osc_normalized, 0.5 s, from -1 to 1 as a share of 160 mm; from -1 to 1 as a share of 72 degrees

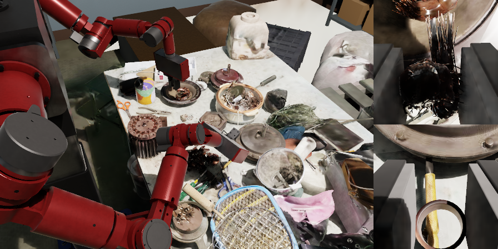R 547 -252 121, 64 27 -72, 34 -94 -5, 18. L 506 169 106, 10 1 -99, 42 -91 3, 19. Camera 131 -800 849, 30 67 -68, 91 -41 0

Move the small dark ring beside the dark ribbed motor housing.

[0.000, 0.000, 0.000, 0.000, 0.000, 0.000, 0.69, 0.080, 0.272, -0.023, 0.022, -0.026, -0.425, 0.66]
